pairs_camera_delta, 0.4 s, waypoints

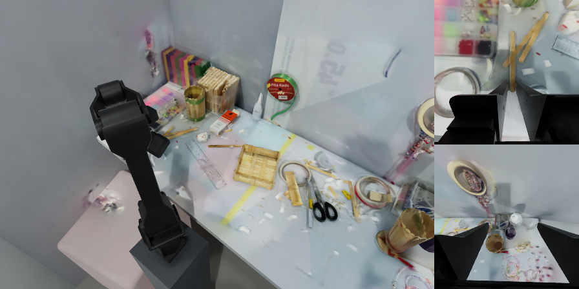R 496 94 461, 48 -5 87, 78 47 -41, 86. L -211 -5 894, 24 31 92, 82 44 -37, 13. Camera 699, 0 -64 -77

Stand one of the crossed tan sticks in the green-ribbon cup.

L: position x=+1 y=-1 z=-2 rotation rx=-0.9 ry=+0.3 rz=-0.1 grip=-13
